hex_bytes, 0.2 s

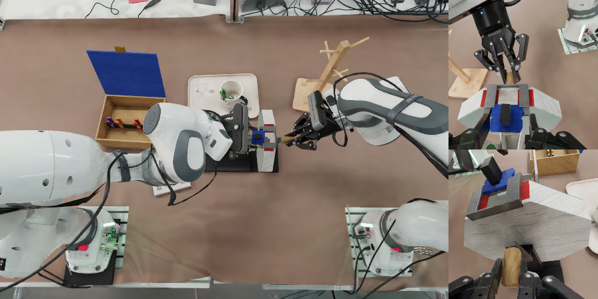R 209 841 322, -67 73 -12, 1 18 98, 23. L 77 762 297, 69 70 15, -2 23 -97, 49. Camera 1046, -1 95 32, 100 1 0

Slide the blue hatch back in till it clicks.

800800800800800800FF37FC8008028008008006BD
